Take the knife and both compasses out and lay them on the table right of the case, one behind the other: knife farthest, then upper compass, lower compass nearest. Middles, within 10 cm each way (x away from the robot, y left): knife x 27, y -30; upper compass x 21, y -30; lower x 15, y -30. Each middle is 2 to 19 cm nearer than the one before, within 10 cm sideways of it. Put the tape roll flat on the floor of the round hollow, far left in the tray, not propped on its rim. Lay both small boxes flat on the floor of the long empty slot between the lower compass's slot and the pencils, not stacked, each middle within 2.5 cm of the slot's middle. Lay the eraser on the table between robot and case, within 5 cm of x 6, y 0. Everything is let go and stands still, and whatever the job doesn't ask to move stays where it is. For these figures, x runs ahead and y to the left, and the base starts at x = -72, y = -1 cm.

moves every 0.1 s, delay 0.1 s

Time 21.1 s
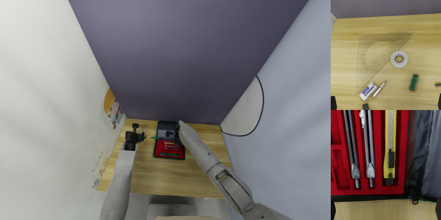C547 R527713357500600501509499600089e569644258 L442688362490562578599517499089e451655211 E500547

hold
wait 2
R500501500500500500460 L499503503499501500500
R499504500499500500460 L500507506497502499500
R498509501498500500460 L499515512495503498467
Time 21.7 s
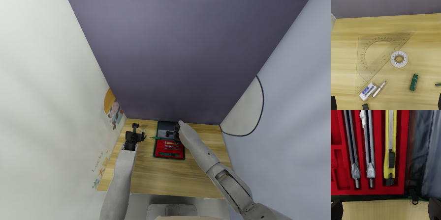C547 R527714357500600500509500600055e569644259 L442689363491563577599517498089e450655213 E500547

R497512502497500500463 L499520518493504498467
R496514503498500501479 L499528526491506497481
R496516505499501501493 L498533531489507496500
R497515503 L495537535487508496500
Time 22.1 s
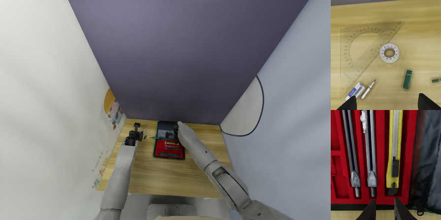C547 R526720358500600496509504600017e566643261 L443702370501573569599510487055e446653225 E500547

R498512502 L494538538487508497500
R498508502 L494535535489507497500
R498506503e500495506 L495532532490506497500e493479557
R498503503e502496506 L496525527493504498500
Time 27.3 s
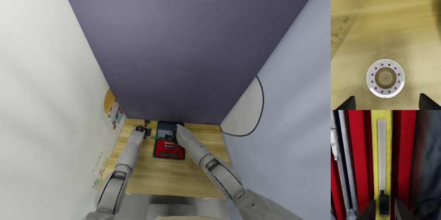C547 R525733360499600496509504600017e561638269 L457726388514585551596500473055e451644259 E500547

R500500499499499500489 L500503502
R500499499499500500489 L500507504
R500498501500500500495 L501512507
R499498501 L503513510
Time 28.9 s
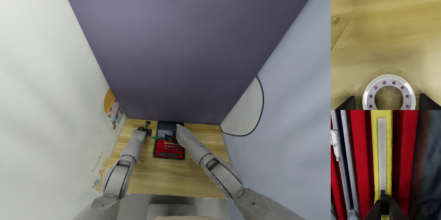C547 R525733360499600495508505600008e562638269 L457736393514585551596500474055e455638270 E500547

hold
hold
hold
hold
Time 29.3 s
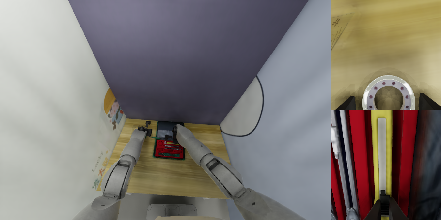C547 R525733360499600495509505600008e562638269 L458736393514585551596500474055e455638270 E500547

hold
R500495502 L500499500500500501483
R501491503 L500499500500500501483
R502484503 L500499500500500500491
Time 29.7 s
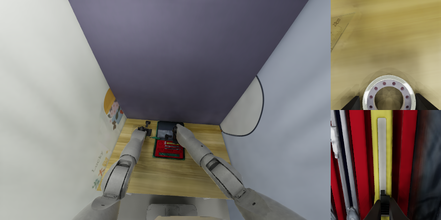C547 R525732361499600496509504600008e563638269 L457736393514585551596500474044e455638270 E500547

R503479502 L500499500500500500495
R505482501 L499499500500499500495
R506487499500501499500 L500499500500499500495
R513492495500503499500 L500494499500500500505
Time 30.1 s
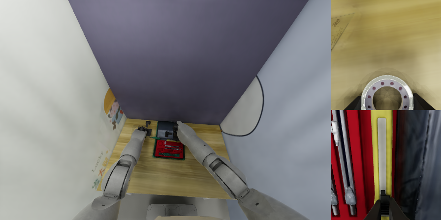C547 R526724363499600497509503600008e568638268 L458736393513585551596501474044e455638269 E500547

R520495494500504500500 L500489499
R530497494500506500500 L501479498500502500500
R536498495500508499500 L502476494499504500500
R541499494500509499500 L504477485500512501500
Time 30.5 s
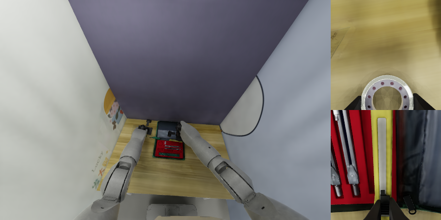C547 R535722361500600498517502599008e574640265 L461728394516585550596499471044e452640265 E500547

R541499494500509500500 L508480478500520501500
R542500493500509500500 L512488469499527501500
R543501493500509499500 L512492467500530502500
R542502493500509499500 L512494468501532502500
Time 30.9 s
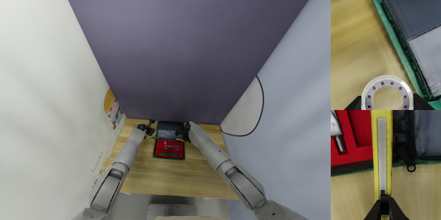C547 R551722360500600500529500596008e584642260 L470722383534585541578499438044e441642259 E500547

R541502493500508500500 L514495468500532502500
R540503493500508500500 L516495470500532501500
R541505494500509499500e509504486 L517493474501532501500
R537508495501508499500e504504487 L516493480502530501500
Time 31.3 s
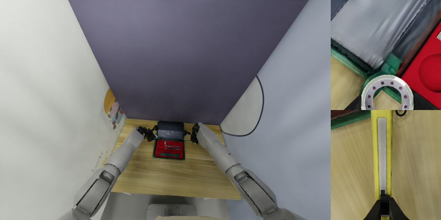C547 R568722359500600500541500591008e590643256 L478722368548585520541498409044e431640257 E500547

R530512493501507500500 L517494481502528500500
R517517492499505501500 L515497484501523500500
R512520494499503500500 L513499486500520500500
R506518497 L509501490500515500500
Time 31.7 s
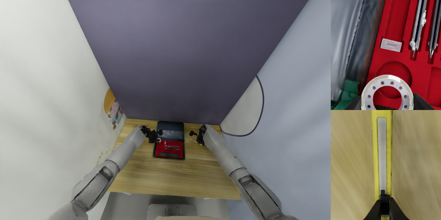C547 R579728357502600501548498588008e592644253 L486721360553585502505499400044e429637261 E500547

R499515498 L508502494501512500500
R495511499 L507505498501508500500
R495509500e486501502 L506508500500506500500
R496505502e488500502 L503507502
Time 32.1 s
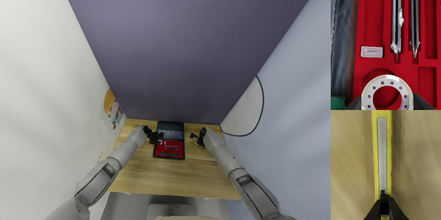C547 R580733356501600500548499588008e590645253 L488724358553585496492500400044e431636264 E500547

R494503501 L501505503
R494503498 L500503503
R495502499 L500502502
R496501500
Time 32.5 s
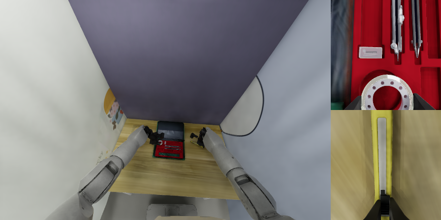C547 R580734357501600501549499587008e588645254 L488726359552585495491499400044e433636265 E500547

R496500500 L501499501
R496500500 L501498501
R496499500
R497499500
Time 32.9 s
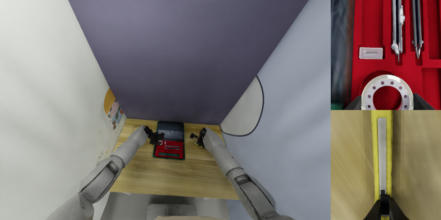C547 R580734356501600501549499587008e587645254 L489726359553585495491499400044e434636266 E500547

R498499500
hold
hold
hold
R500499500500501500519 L501503501
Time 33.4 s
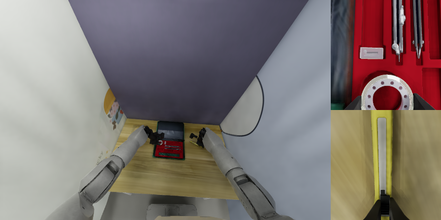C547 R579734357501600501549499587008e587645254 L489726359553585495491499400044e434636266 E500547

R500499500500501500519 L501507502
R500499500500500500513 L502510502
L503511502
L503508502
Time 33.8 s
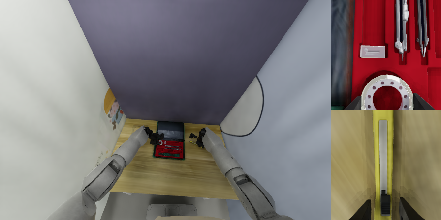C547 R579735357501600501549499587025e587645254 L489730360552585495491500400044e437636267 E500547

L502505502
L500503501
L501501502
hold
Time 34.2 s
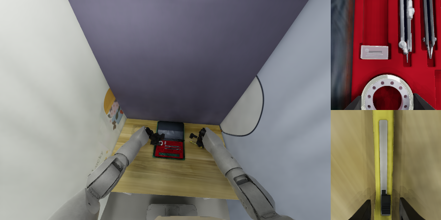C547 R579735357501600501549499587025e587645254 L489732360553585495491500400044e439636269 E500547

hold
hold
hold
hold
R500496500 L499499500500500500514
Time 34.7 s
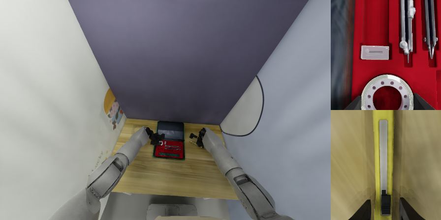C547 R579735356501600501549499587025e587645254 L489732360552585495491500400044e440636269 E500547

R500493500 L500499500500500500510
R499488499 L500499500500500500506
R498484500
R496481498500498500491
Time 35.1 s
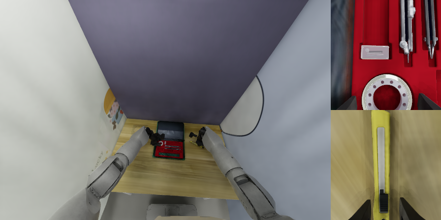C547 R577730358500600502549498587025e588645253 L489732360552585495491500400053e440636269 E500547

R493480495499497500491
R481482493499495500494 L500493500
R472484493499493500500e492503494 L500488500
R466489492498492500500e486503495 L494480501500495501470
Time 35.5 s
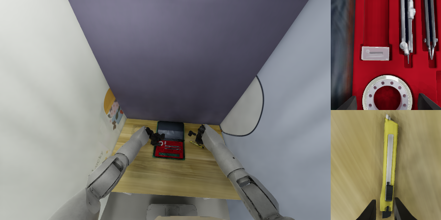C547 R573723357502600501543498590016e589645252 L491730361553585495490500400053e438636268 E500547

R460494491498492501500 L486477501499490501470
R457495491498491502500 L472483501498482502483
R459495493499491502500 L464491502498476503500
R462495494499491501500 L459496502498470503500
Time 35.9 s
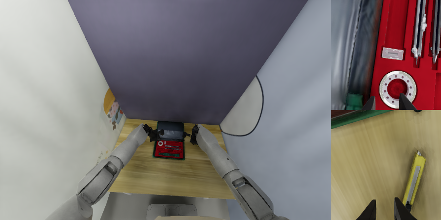C547 R559722354500600499533501594016e584646252 L484721365551586507514500401022e431637262 E500547

R462496494499491501500 L457499501497466503500
R460495496499491501500 L456501501496464503500
R459495497499492501500 L459502501496465502500
R462496497499492501500 L464503502497468502500
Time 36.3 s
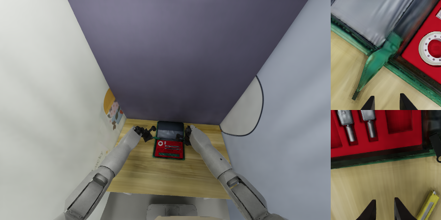C547 R544721352500600498521502598016e579647253 L464720369537589528561499421022e427641252 E500547

R466498497499492501500 L471504502497470502500
R473501497499494501500 L480504501497475501500
R477502497499495501500 L486505501498480500500
R483504499499496500500 L488506502499484500500
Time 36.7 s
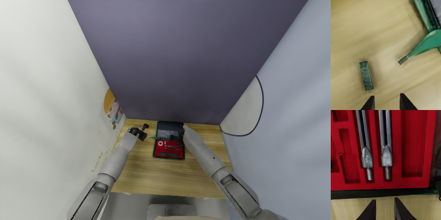C547 R533722351499600496513504599016e574646255 L453721372522590537586501449022e432645247 E500547

R487505501 L489506503499486500500
R491505502 L494509503498491499500
R495505503 L499512502498494499500
R497504502 L500510502499497500500
